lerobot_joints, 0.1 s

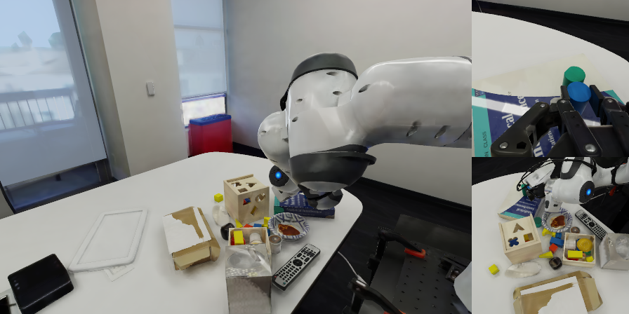R joints 36 87 -56 -114 -21 176 -60, 517 -367 114, 8 -86 -50, -99 -12 5, 29. Camera 155 518 612, 60 -71 -37, -77 -63 -4
{"j1.pos": 35.5, "j2.pos": 86.5, "j3.pos": -55.8, "j4.pos": -114.4, "j5.pos": -21.1, "j6.pos": 176.1, "j7.pos": -60.0, "grip.pos": 34}

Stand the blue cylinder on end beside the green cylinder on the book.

{"j1.pos": 35.6, "j2.pos": 86.0, "j3.pos": -55.6, "j4.pos": -114.7, "j5.pos": -21.1, "j6.pos": 175.9, "j7.pos": -60.2, "grip.pos": 0}
